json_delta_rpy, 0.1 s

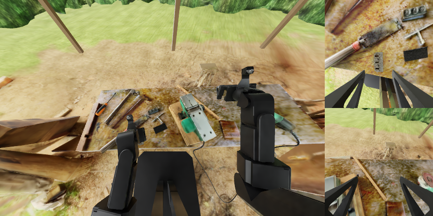R 534 -306 261, 85 -9 -53, -3 -99 11, 99. L 337 171 91, 29 8 -95, 24 -97 -1, 62. Base. Camera 218 25 610, 50 0 -87, 0 -100 0

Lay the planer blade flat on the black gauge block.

{"left": {"position": {"x": -0.1, "y": -0.7, "z": -0.2}, "rotation": {"roll": -0.3, "pitch": 0.0, "yaw": 0.1}}}
